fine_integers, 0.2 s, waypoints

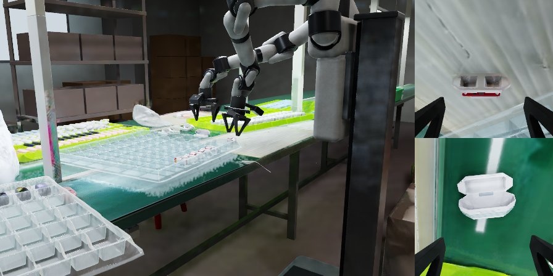R 525 51 64, 0 4 -100, 98 20 1, 79. L 319 137 45, 9 15 -99, -87 50 0, 75. Camera -451 1287 304, 60 -77 -20, -79 -61 -1
52508,5083,6408,-19763,-24133,-504,7941,31944,13661,4465,-15010,25876,1257,7524

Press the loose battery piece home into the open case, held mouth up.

52491,5567,4621,-19069,-24987,-134,7984,31953,13660,4473,-14947,25854,1132,7550
